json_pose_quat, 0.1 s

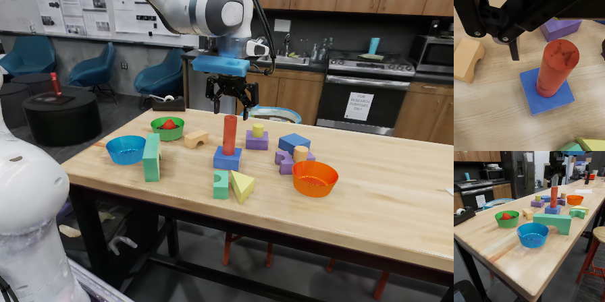R 526 -107 154, 0 0 -100, -1 -100 0, 88. Camera -130 -422 446, 78 39 -49, 46 -89 3
{"arm": {"position": [0.526, -0.107, 0.154], "rotation": [0.002, 1.000, -0.005, -0.001], "gripper": 0.088}}

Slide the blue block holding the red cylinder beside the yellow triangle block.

{"arm": {"position": [0.525, -0.107, 0.134], "rotation": [-0.001, 1.000, -0.004, -0.002], "gripper": 0.089}}
